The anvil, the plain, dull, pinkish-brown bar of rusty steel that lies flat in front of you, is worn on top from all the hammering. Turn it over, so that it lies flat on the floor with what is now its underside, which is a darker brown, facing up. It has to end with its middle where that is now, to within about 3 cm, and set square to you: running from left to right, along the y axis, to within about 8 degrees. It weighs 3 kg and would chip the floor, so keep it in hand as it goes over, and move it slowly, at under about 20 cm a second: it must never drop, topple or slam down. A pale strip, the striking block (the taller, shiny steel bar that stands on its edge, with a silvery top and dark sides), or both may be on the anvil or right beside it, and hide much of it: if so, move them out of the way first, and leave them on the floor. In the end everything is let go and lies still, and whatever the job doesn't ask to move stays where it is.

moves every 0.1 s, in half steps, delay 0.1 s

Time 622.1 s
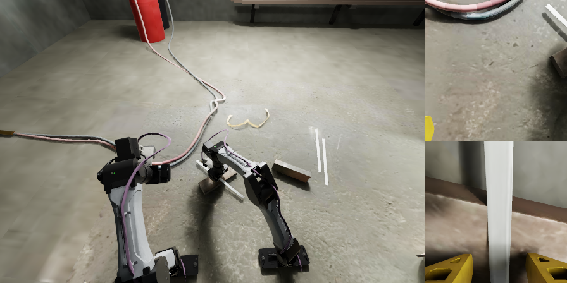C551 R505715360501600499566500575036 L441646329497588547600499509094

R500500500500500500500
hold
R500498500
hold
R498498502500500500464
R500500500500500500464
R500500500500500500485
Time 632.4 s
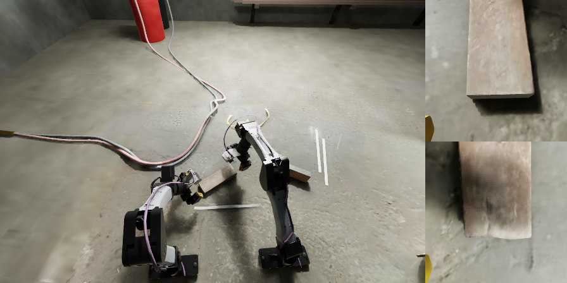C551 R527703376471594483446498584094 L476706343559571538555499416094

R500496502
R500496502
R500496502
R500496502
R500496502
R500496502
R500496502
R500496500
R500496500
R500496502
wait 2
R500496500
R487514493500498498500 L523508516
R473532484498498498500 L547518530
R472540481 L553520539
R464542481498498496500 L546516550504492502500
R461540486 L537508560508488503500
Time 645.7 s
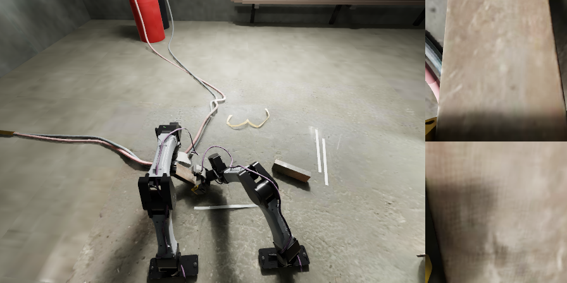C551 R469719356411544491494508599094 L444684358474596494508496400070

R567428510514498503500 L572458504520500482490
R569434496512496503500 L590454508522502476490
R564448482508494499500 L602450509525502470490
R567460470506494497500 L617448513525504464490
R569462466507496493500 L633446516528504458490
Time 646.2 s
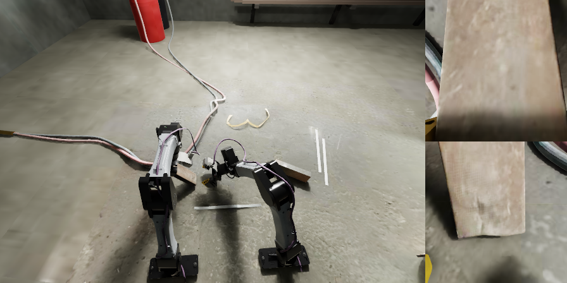C551 R486708361411546497500505600094 L445683357473596493511496401070

R571466464505498492500 L643446519530506453490
R543472470507496495500 L635450518530506453504
R545476470507498495500 L633452520531506451500
R555480467505498490500 L631454522531506451500
R570480464505502488500 L626456523530504455500
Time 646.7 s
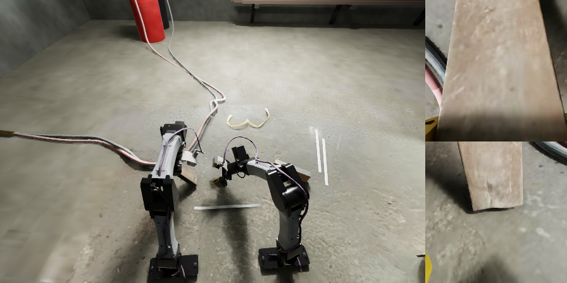C551 R497703358414550499503506600094 L452681357477597496510498401070

R579472471507504487500 L626462523528504456500
R581476469507504485500 L626468525528504456500
R577482467506504482500 L626472525526504456500
R578486463504504480500 L628480528524504454500
R580488461502504480500 L630486528522504454500
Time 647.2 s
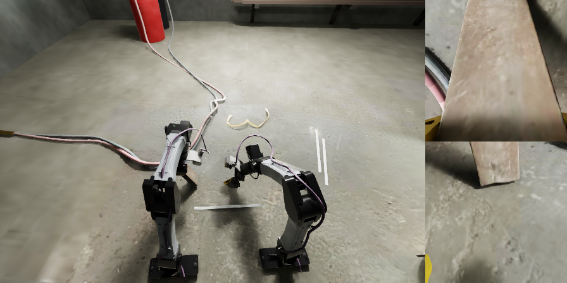C551 R514697355417556505511506599094 L459680357483598499509500400070

R578488463502502480500 L628492530522502454500
R580488463502502480500 L630492530520502454500
R582490461502502480500 L630492528518502453500
R578488461502502480500 L628492530518502453500
R578486461502500480500 L626494529518502453500
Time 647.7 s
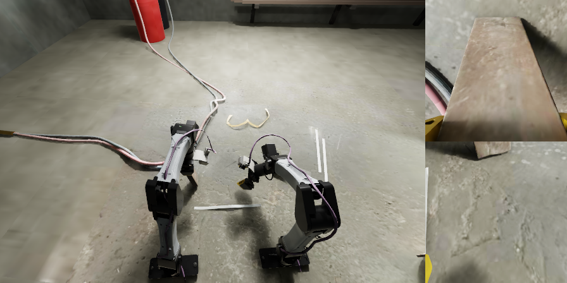C551 R531693352424564511519506598094 L468679357489599501508502400070

R578486461500500480500 L622494531516500455500
R578484463502500480500 L614494530516498457500
R577478467504500480500 L610496532514498459500
R577472469504500480500 L608498532512498461500
R575474471504498480500 L614500532510498461500
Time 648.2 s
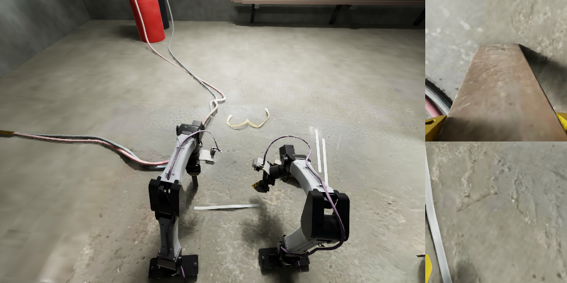C551 R548689347431571515528506596094 L475680358496600502508503400070

R577476469502498480500 L624494531510498461500
R577476467502498480500 L628486532510500461500
R575476467502498480500 L628480532509500463500
R573474466502498480500 L628486530511500463500
R573476466500498480500 L624490525513498463500
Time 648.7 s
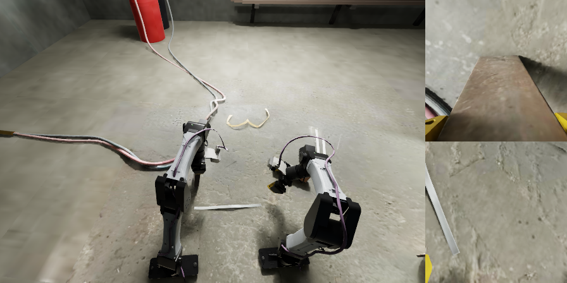C551 R566685344439577520535504593094 L482680359496600499510500400070

R573476466500498480500 L620492523513498465500
R545484472499494484500 L622500525513498465500
R516492477499490490500 L626506527511496467500
R496500482499488494500 L628514528513496465500
R493500487500488496500 L628518530513496465500
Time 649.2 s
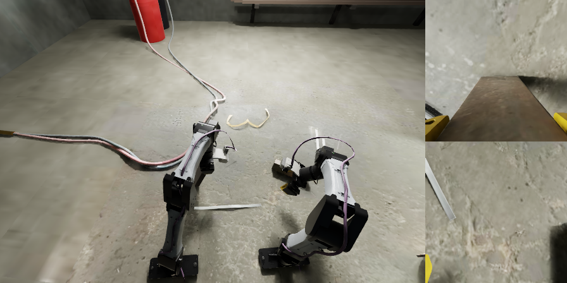C551 R578681341446581522540502592094 L493683360498600500509500400070

R493498491501490494500 L624524531515496465500
R493498493500490496500 L618528533515494465500
R494498495500492496500 L613532534515494467500
R496496498502494496500 L609534538515494467500
L605538538517494471500
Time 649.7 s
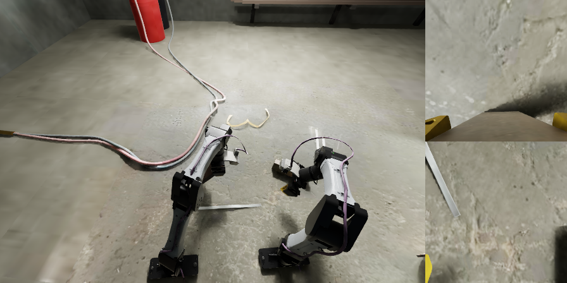C551 R577682340446582520536501593094 L505689361503600500508500400070

L599538539516494475500
L595540539518494478500
L587538540518492480500
L579540539518492482500
L571542539517492486500
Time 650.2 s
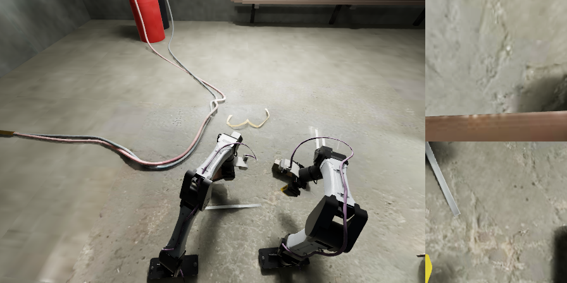C551 R577681339447583520535500594094 L517703361505600499506499400070

L563538536519492488500
L555532535519492488500
L547512536519492486500
L541492536522492484500
L528492529517492487500
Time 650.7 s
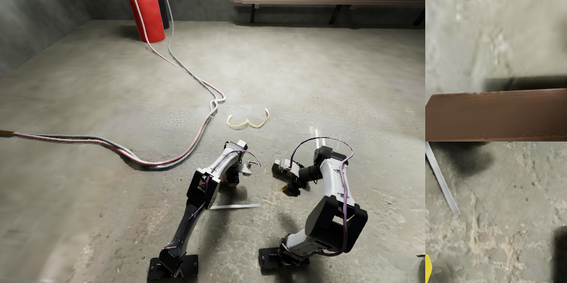C551 R577681339447583520535500594094 L522718362502600498506497400070

L520498522513494493500
L514502517510494497500
L511498515508494497500
L509496513507492495500
L507504511506492497500
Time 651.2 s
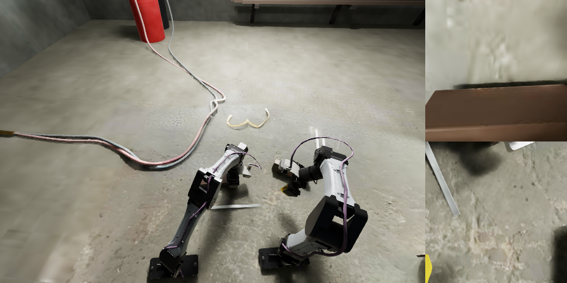C551 R577681339447583520535500594094 L523722362500600498506498400070

L505510509504492498500
L503514506502492498500
L502520504502492500500
L500526502500492500500
L498530500500492502500
L498532498498492502500
L498532498498492502500
L498532498498492502500
L498532498498492502500
L498532498498492502500
L498532498498492502500
L498532498498494502500
L498532498498494502500
L498530498498494502500
L498530498498494502505
L498530498498492502500
L498530498498494502500
L498528498498494502500
L498528498498494502507
L498528498498492502500
L498528500498492502500
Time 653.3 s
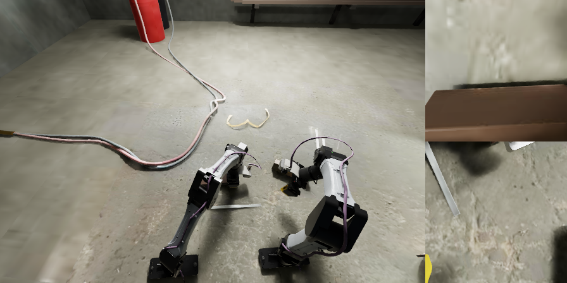C551 R577681339447583520535500594094 L523722362500600498506498400070

L498526498498494502500
L498526498498492502500
L498526498498494502500
L498526498498494502500
L498526498498494502500
L498524498498494502500
L498524500498492502500
L498524500498492502500
L498524500498494502500
L498522498498494502509
L498522498498494502500
L498522500498492502500
L498520496498494502500
L498520496
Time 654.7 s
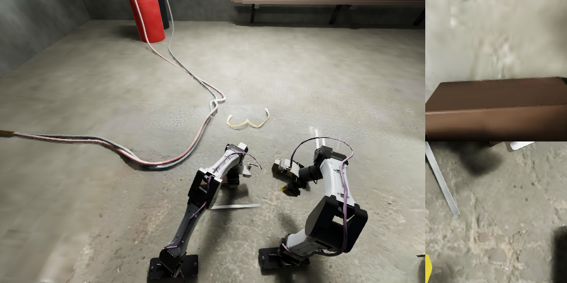C551 R577681340447583520535500594094 L523722362500600498506498400070

L498520496498494502500
L498520496
L498520496498494502500
L498520496
L498520496
L498520496
L498520496498494502500
L500512498498494502514
L500504500
L502498500498498502518
L504492502500500500511
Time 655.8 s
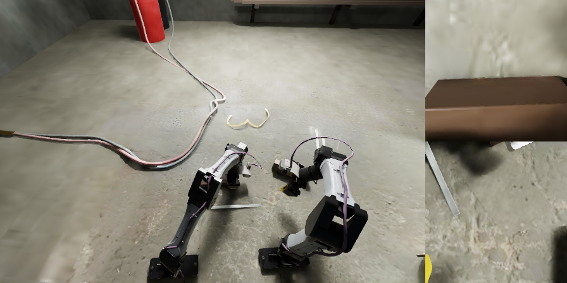C551 R577681340447583520535500594094 L522722362500600497509497400086

L504454502500502500506
L504414500
L492386495505502488500
L478380482506504478500
L453384464505506466500
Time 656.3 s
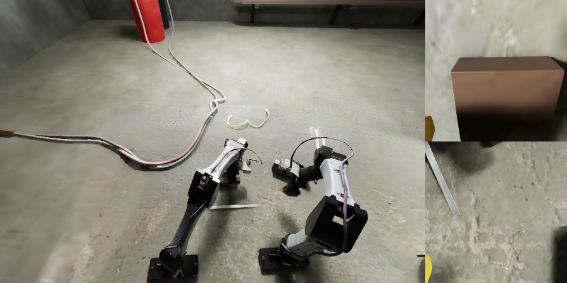C551 R577681340447583520535500594094 L521714362500600496511496401093

L449372465512508453500
L454370472521510442500
L462376478526512436500
L493410493524514452500
L518442506521516468500
